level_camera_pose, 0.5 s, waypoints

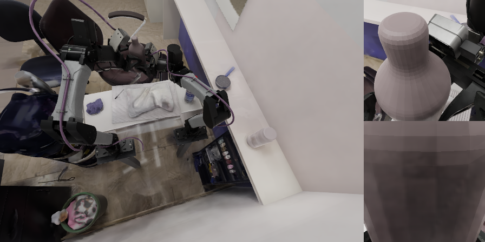R -142 553 540, -99 8 15, 15 1 99, 65. L -157 487 518, 74 41 53, 59 0 -81, 89. Camera 899, 11 91 39, 99 -12 0
R465638385401508515515501599065 L461622380574541553559500419089

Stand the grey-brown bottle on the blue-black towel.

R465638385401508515515501599056 L464625385570543557563499422089
